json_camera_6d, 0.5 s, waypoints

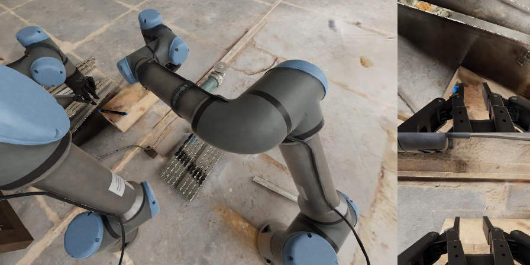R -167 -241 805, -3 41 91, -57 74 -35, 35. L -491 -152 765, 5 46 89, 12 -89 45, 29. Camera 734, -5 -45 -89
{"right": {"position": [-0.167, -0.241, 0.805], "rotation": [0.823, 0.525, -0.216, -0.567, 0.744, -0.355], "gripper": 0.035}, "left": {"position": [-0.491, -0.152, 0.765], "rotation": [-0.991, -0.089, 0.099, 0.125, -0.885, 0.448], "gripper": 0.029}}

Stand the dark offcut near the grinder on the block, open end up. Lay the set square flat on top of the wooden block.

{"right": {"position": [-0.085, -0.187, 0.824], "rotation": [0.767, 0.553, -0.327, -0.640, 0.696, -0.325], "gripper": 0.036}, "left": {"position": [-0.630, -0.207, 0.824], "rotation": [-0.997, -0.031, 0.069, 0.059, -0.891, 0.451], "gripper": 0.029}}
